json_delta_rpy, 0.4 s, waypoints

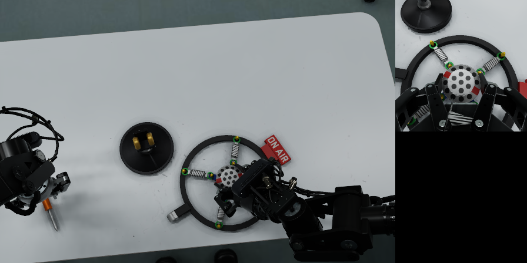R 336 -80 46, 52 37 -77, 58 -82 0, 63. L 341 345 41, -6 16 -98, 30 -94 -17, 44. Camera 159 14 1044, 28 -4 -96, -13 -99 0

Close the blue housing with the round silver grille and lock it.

{"right": {"position": {"x": -3.0, "y": 3.2, "z": -1.7}, "rotation": {"roll": 0.2, "pitch": 0.9, "yaw": -10.2}, "grip": 0.26}, "left": {"position": {"x": -0.2, "y": 0.0, "z": -0.1}, "rotation": {"roll": 0.0, "pitch": 0.1, "yaw": 0.0}, "grip": 0.49}}
